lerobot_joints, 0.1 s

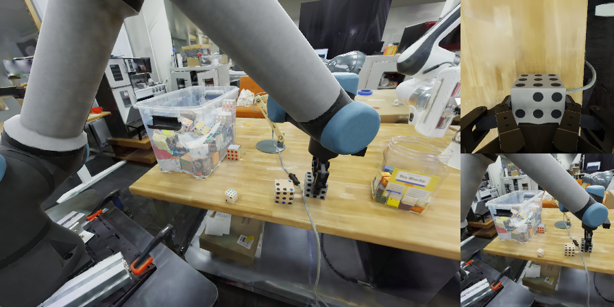R joints -226 -51 95 -133 -90 29, 545 -378 71, 0 1 -100, -97 -26 0, 53. Camera 69 -416 420, 71 52 -48, 56 -82 -6
{"j1.pos": -226.4, "j2.pos": -51.4, "j3.pos": 94.7, "j4.pos": -132.9, "j5.pos": -89.9, "j6.pos": 28.7, "grip.pos": 62}

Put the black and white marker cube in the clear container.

{"j1.pos": -224.4, "j2.pos": -58.1, "j3.pos": 93.3, "j4.pos": -125.2, "j5.pos": -89.7, "j6.pos": 26.6, "grip.pos": 15}
